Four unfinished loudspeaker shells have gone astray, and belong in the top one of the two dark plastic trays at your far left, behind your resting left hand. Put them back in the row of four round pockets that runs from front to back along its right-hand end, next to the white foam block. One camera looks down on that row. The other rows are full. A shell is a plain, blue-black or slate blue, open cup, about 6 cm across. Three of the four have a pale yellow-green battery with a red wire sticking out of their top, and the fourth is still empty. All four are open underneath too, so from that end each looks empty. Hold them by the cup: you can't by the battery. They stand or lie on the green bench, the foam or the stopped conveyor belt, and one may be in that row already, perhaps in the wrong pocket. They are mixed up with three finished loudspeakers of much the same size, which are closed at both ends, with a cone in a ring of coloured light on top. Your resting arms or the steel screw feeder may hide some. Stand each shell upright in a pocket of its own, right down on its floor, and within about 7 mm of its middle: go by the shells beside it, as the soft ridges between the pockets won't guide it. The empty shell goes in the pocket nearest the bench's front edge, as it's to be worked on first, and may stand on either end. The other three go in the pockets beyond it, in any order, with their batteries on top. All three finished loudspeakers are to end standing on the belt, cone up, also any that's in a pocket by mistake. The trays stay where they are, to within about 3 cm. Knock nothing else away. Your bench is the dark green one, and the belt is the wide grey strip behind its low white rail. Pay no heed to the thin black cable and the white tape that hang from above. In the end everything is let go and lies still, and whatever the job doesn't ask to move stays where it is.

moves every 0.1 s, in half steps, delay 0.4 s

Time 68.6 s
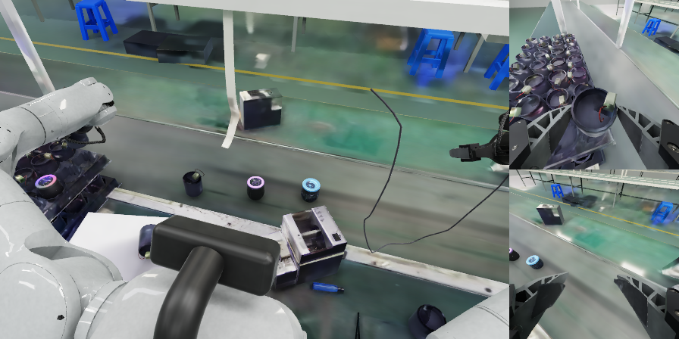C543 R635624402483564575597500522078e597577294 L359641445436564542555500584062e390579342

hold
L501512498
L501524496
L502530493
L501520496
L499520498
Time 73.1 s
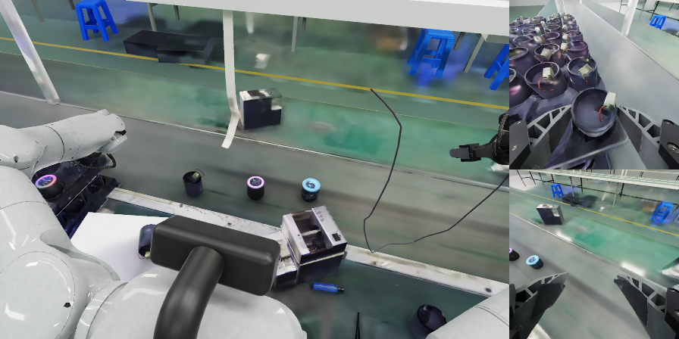C543 R635624402483564575597500522078e597577294 L359664444435564541553500585062e393587347

hold
L500470500
L500442500
L503434503502500499509
L503442503502500499509
L501466502500500500505
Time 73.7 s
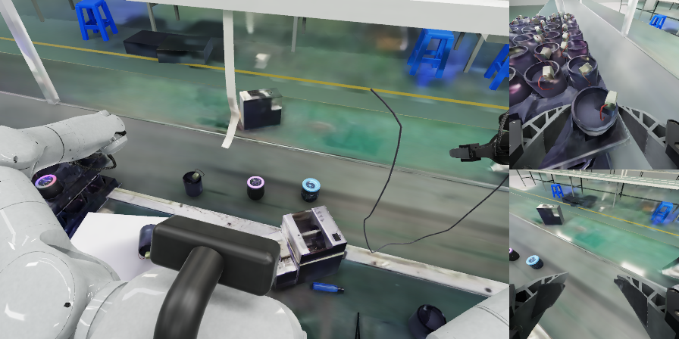C543 R635624402483564575597500522078e597577294 L359664444435564541553500585070e393587347

L501488502
hold
hold
hold
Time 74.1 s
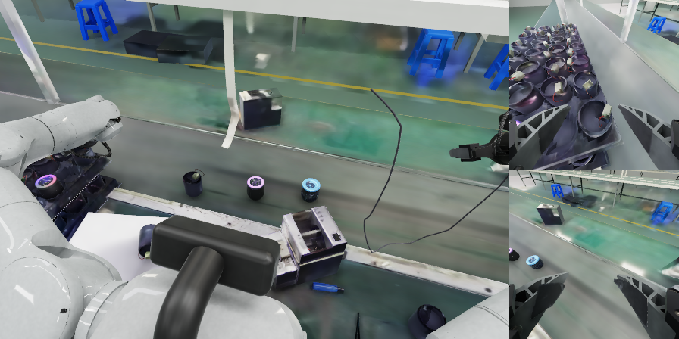C543 R635624402483564575597500522078e597577294 L359653444435564540553500585078e391583344

L502498499e499498498
L503494495501502502500e498490494
L504488491504502505500e497482490
L504484482506502509500e496474486
L501482473505500509500e497468482
L494482462505498509500e496464478
L485484452505498511500e495460472
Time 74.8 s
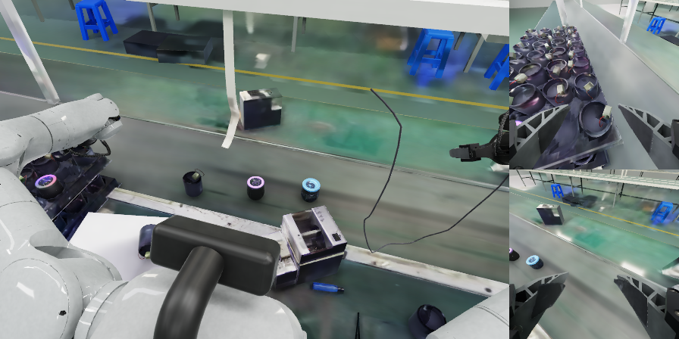C543 R635624402483564575597500522078e597577294 L359651443434563541553501585078e390581343

L477490440505496509500e491460467
L472492429504492507500e490462463
L469494423504492507500e490464461
L468500422504490505500e490468461
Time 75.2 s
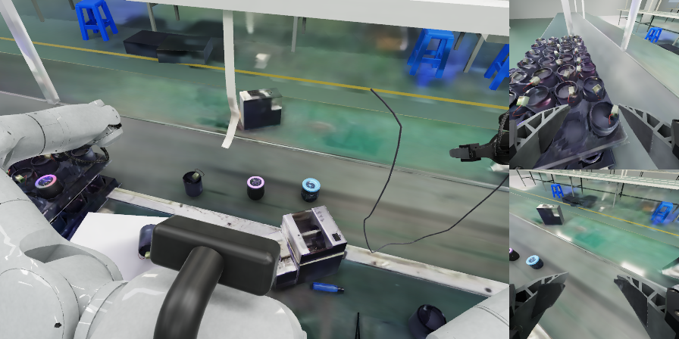C543 R635624402483564575597500522078e597577294 L358647437430557543552501585078e390575340

L471504423501490504500e490474463
L475504432501492502500e491480467
L481504445502492501500e493484475
L489502468e496492485
